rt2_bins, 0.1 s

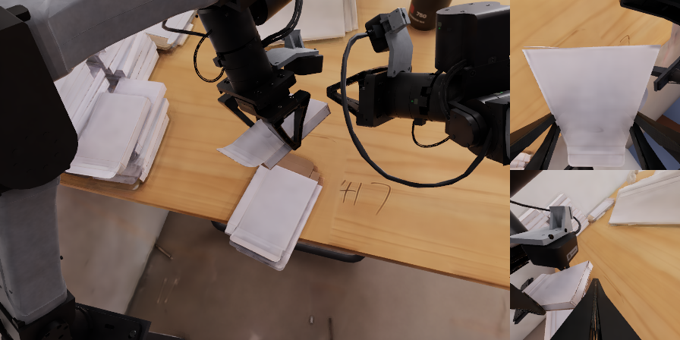R 396 -5 132, 31 84 -44, 70 -52 -49, 0. L 324 73 116, -27 -34 -90, -51 -75 43, 87. Camera 40 -10 558, 43 19 -88, 23 -97 -10

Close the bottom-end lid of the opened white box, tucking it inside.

0 128 128 128 128 128 128 255 128 128 128 128 128 128 38
